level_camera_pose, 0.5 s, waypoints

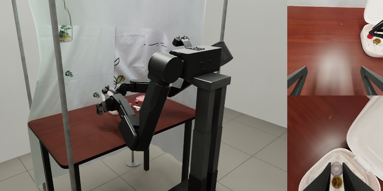R -218 657 1597, -56 83 4, 7 1 100, 20. L -236 614 1417, -49 64 59, 77 0 64, 97. Camera 699, 0 34 94, 100 0 0
R445664649444583504507501600020 L441654604451564559577500564097

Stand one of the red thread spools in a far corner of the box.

R445662649442582503506500600008 L441654604451564558577500564100
